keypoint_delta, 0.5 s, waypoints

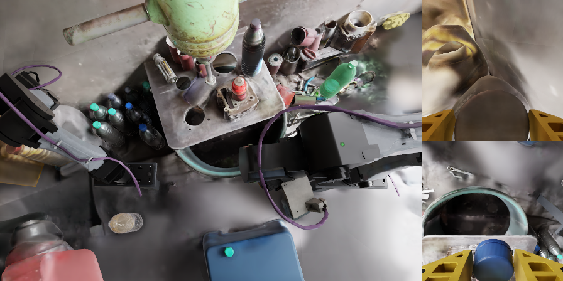R 81 562 90, -17 99 1, -88 -14 -44, 29. L -705 765 373, -75 64 18, 22 -1 98, 55. Camera 812, -9 95 29, 100 9 0

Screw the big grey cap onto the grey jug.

R500500500490499495509502504 L492502504495497490500496511
